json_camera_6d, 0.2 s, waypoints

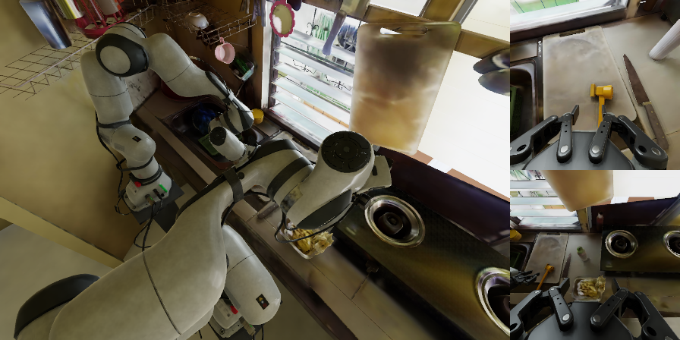R 251 63 635, 35 26 90, 70 57 -43, 89. L 9 0 1068, 41 35 85, 47 71 -52, 52. Camera 1089, 0 -60 -80
{"right": {"position": [0.251, 0.063, 0.635], "rotation": [0.628, -0.778, -0.018, 0.697, 0.573, -0.430], "gripper": 0.089}, "left": {"position": [0.009, 0.000, 1.068], "rotation": [0.783, -0.609, -0.127, 0.471, 0.713, -0.519], "gripper": 0.052}}

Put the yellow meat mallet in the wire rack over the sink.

{"right": {"position": [0.251, 0.063, 0.635], "rotation": [0.628, -0.778, -0.018, 0.697, 0.573, -0.430], "gripper": 0.089}, "left": {"position": [0.014, 0.013, 1.063], "rotation": [0.781, -0.604, -0.160, 0.447, 0.720, -0.531], "gripper": 0.052}}
